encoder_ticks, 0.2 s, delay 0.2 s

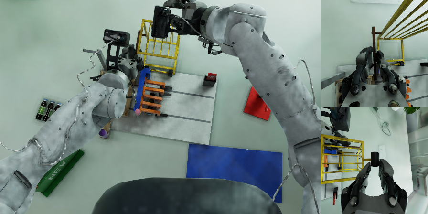R joints -23 -69 40 -71 -75 -44 29, 626 -18 256, 52 63 -58, 81 -14 57, 21. L joints 44 -66 -28 -75 25 26 -15, 588 80 74, 78 -29 -55, -21 -96 20, 7. Camera 183 5 1028, 24 0 -97, 0 -100 0
1785,1265,2498,1243,1198,1544,2380,21,2546,1296,1734,1193,2335,2346,1882,7

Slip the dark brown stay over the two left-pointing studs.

1792,1282,2472,1216,1231,1569,2398,7,2553,1296,1734,1185,2338,2349,1898,0
